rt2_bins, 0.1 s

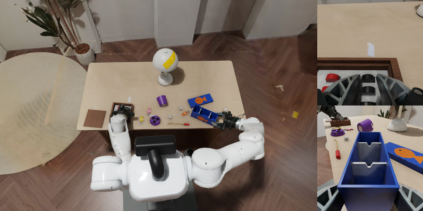R 388 -401 48, 46 78 -43, 86 -51 0, 60. L 514 195 23, 77 -12 -62, -15 -99 0, 25. Camera -133 0 1251, 47 -3 -88, -6 -100 0

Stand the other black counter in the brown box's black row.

0 128 128 128 128 128 128 110 128 128 128 128 128 128 156
